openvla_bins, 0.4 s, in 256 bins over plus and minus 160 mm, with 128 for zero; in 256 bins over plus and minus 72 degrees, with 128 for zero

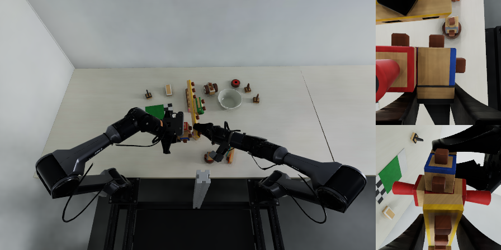R 42 15 779, -85 -26 45, -36 -32 -88, 31. L -42 46 797, 45 30 84, -1 94 -33, 31. Camera 934, 0 -48 -88

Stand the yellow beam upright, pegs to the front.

128 128 128 128 128 128 0 134 128 126 127 128 129 0
